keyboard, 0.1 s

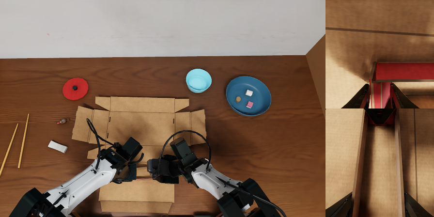R -18 873 114, -71 71 -4, -4 1 100, 47. L -137 873 104, 2 100 -2, 100 -2 4, 20. Camera 896, 1 91 41, 100 -1 0

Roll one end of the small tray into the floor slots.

R> x1 L> a1 x5
